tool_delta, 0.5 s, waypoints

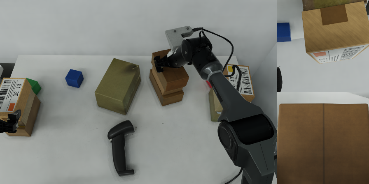R 130 629 543, -16 86 48, 95 0 32, 93. L -382 586 314, 0 59 81, -99 -11 8, 93. Camera 779, 2 83 55, 100 -3 0

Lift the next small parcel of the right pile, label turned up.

R502497515500499500501 L469447530494487528501
